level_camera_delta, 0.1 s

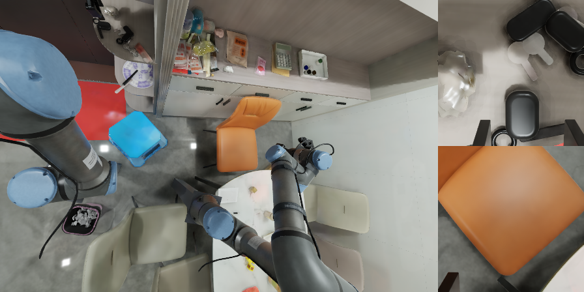R 679 770 30, 18 98 13, 77 -6 -63, 88. L -201 754 577, 16 99 2, 13 0 -99, 50. Camera 878, 37 93 7, 93 -37 0

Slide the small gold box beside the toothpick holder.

R529571438495509506500 L500500500500500500501
